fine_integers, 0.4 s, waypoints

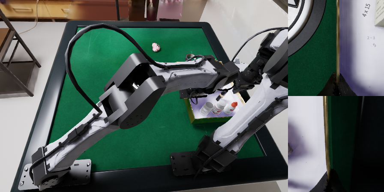R 269 -464 49, -2 0 -100, -1 -100 0, 3. L 275 -235 47, 48 1 -87, 1 -100 0, 3. Camera -69 3 557, 54 -10 -84, -9 -99 7
26909,-46395,4868,-31370,92,274,340,27484,-23528,4740,-30358,-96,-7838,294

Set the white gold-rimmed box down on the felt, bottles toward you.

27158,-46375,4792,-31375,55,189,100,28124,-23563,4656,-29856,10,-8463,44
